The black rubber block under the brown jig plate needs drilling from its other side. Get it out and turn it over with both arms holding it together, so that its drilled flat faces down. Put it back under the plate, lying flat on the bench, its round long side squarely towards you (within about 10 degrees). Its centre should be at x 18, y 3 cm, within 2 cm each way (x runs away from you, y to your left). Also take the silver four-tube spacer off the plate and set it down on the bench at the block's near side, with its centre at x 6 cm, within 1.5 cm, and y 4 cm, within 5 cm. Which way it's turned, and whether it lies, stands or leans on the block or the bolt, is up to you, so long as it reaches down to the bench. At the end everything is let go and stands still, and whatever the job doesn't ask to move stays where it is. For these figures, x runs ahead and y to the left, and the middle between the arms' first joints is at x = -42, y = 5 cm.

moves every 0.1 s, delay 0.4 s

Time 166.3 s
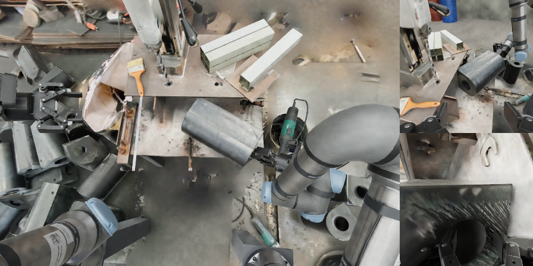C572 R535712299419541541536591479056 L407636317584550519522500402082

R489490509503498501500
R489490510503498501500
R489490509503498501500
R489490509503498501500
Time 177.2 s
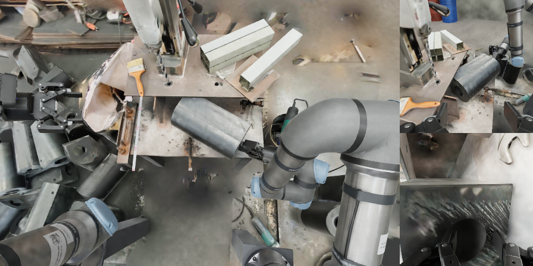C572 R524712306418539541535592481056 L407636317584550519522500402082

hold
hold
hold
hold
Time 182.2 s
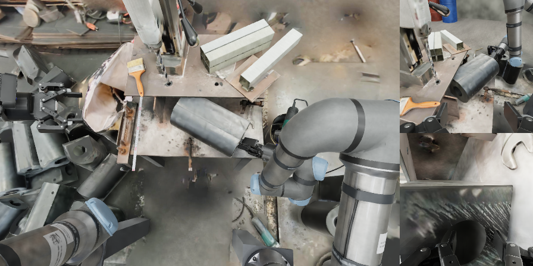C572 R524712309417539541534592482057 L407636317584550519522500402082

R494493506502498501500
R494493506
R494494506
R494494507502498501500
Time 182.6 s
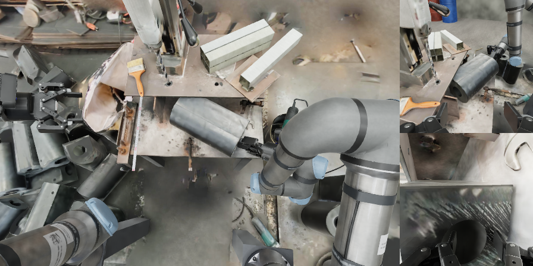C572 R523711310417539540534592482056 L407636317584550519522500402082

R493493508502497501500
R493492509502497501500
R492492509502497501500
R491491510502497501500
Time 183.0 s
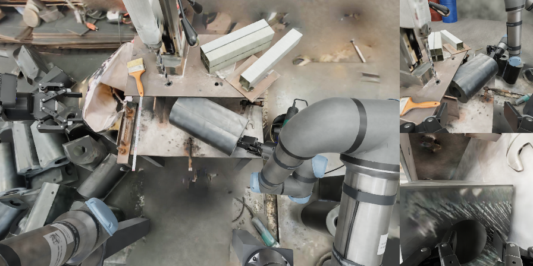C572 R523711310417539540534592482056 L407636317584550519522500402082

R500500500500500500500
hold
R504503497
R507505495
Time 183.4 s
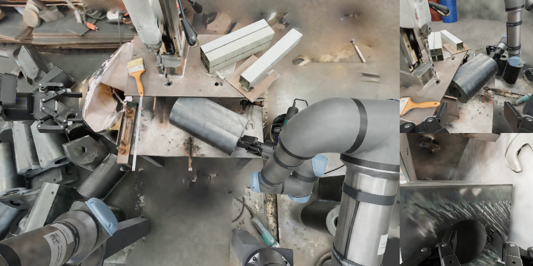C572 R523711311417539539534592481056 L407636317584550519522500402082

R507504495
R506505496
R504503497
R502502498
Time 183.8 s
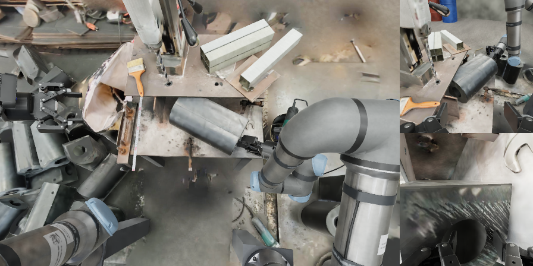C572 R523712311416539538534592481056 L407636317584550519522500402082

hold
hold
hold
hold
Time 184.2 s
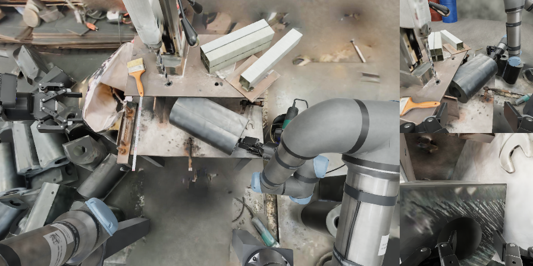C572 R525713310417539539534592482056 L407636317584550519522500402082

hold
R500501501501498500500
R501501503503497501500
R500501503502497501500
R500501504502498501500
R499500503
R499499503
R499497502
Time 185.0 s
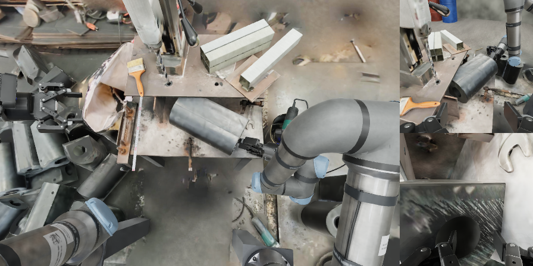C572 R525713310416538538534592483056 L407636317584550519522500402082

R499495502
R498493502
R498491502
R498491502
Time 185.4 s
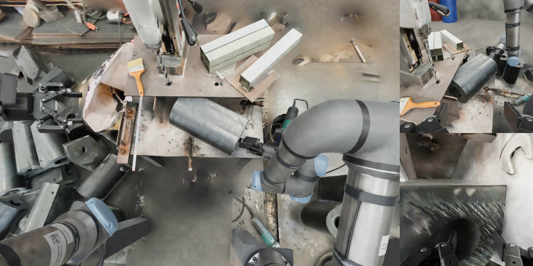C572 R525713310415537538534593484056 L407636317584550519522500402082

R498491502
R498493502
R498495503
R497495504
R496496504
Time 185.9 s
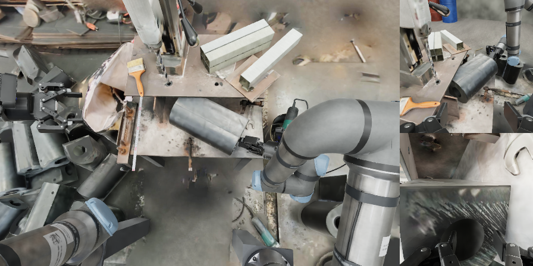C572 R525712311415537538534593484056 L407636317584550519522500402082

R495496505501498500500
R495496505
R494495506
R494495507
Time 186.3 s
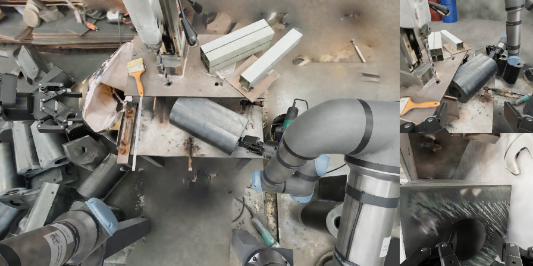C572 R525711311416538538534593483056 L407636317584550519522500402082

R494495507
R494495508
R493495508
R494494508
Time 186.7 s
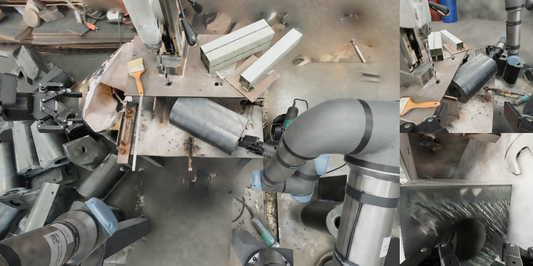C572 R524711311415538537534593483056 L407636317584550519522500402082

R494494507
R493494507
R492494509
R492494509502498501500
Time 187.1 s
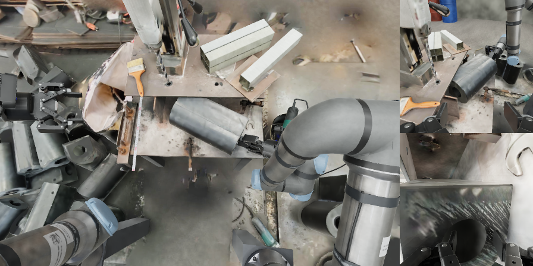C572 R524712312415538537534592483056 L407636317584550519522500402082

R493493508503498501500
R492493508503498501500
R493493507502498501500
R493493506502498501500
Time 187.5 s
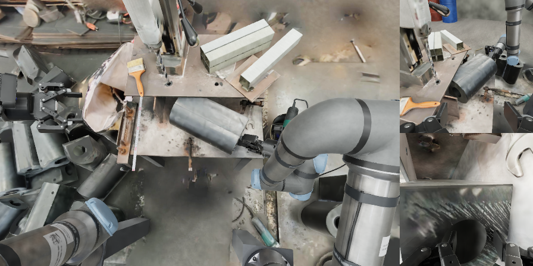C572 R524712312415538537534592483056 L407636317584550519522500402082

R493493507502498501500
R493493507502498501500
R492493507502498501500
R493493507502498501500
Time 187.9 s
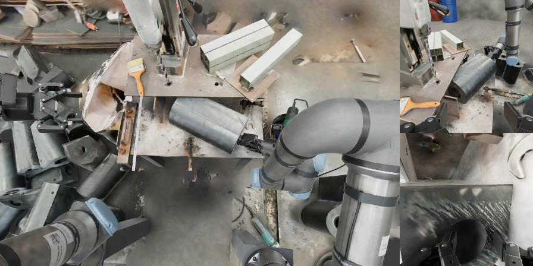C572 R523712313415538537534592483056 L407636317584550519522500402082

R493493506502498501500
R492493506502498501500
R492493507502498501500
R492493507502498501500
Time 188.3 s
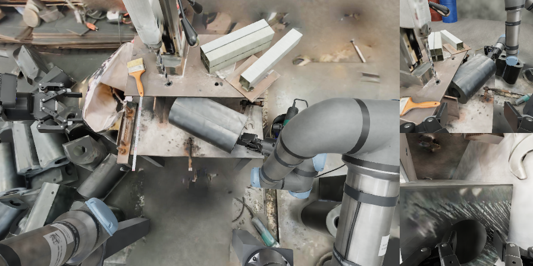C572 R523712313415538536534593483056 L407636317584550519522500402082

R492493506503498500500
R491493507
R491493507
R492493506
R492494506
R493495505
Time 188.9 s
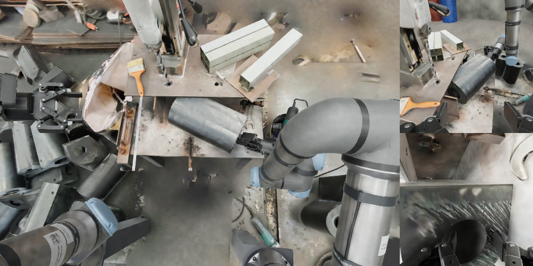C572 R522712314415538536534593483056 L407636317584550519522500402082

R495496504
R495496504
R495497504
R496498503
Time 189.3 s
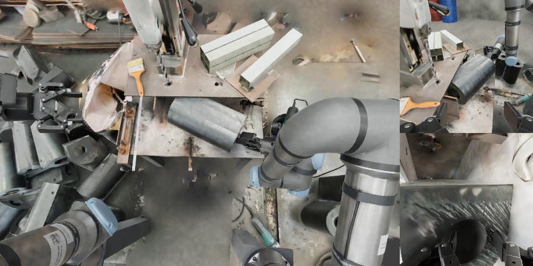C572 R522712314415538536534593484056 L407636317584550519522500402082

R496499503
R497500502
R500500500500500500500
hold
R504499498
R504494498
R504493499
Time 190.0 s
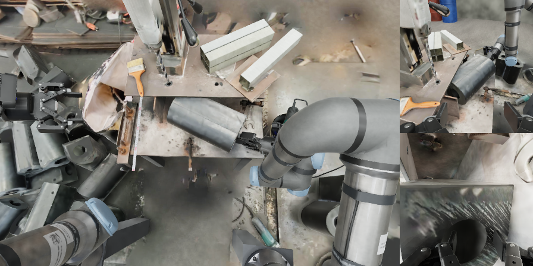C572 R522712315414537536534593485056 L407636317584550519522500402082

R502493500
R501495500
R501496501
R500496501
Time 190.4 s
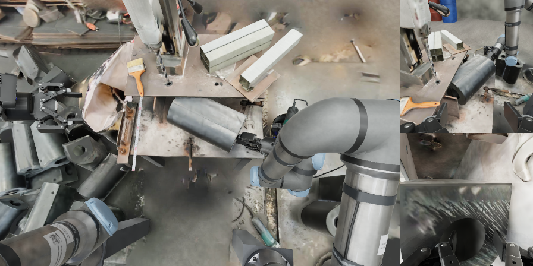C572 R522712314414537536534593485056 L407636317584550519522500402082

R500496501
R500496501
R501500503502499500500
R501504505504499501500
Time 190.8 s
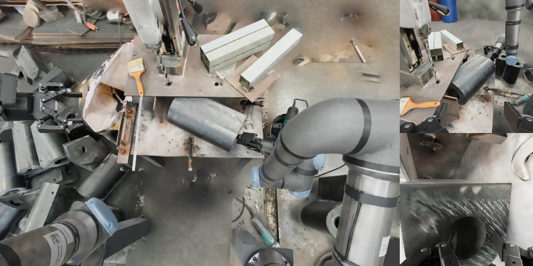C572 R523711314415538535534593484056 L407636317584550519522500402082

R500504505503499501500
R500504505
R499503503
R498501503
R498497502
R498495502
R497493502
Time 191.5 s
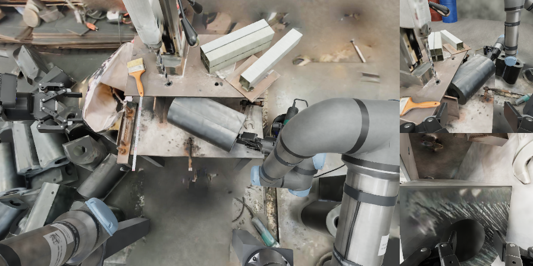C572 R523712314414537536534593486056 L407636317584550519522500402082

R498491502
R497491502
R497490502
R496490503
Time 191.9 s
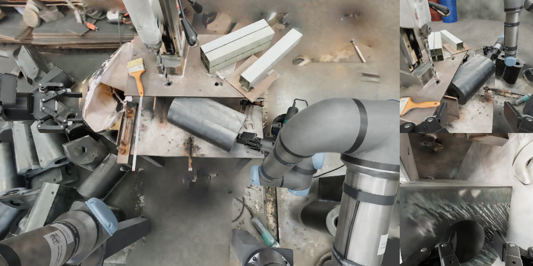C572 R522712315414536536534593486056 L407636317584550519522500402082

R496492503
R496493504
R496494504
R495495504
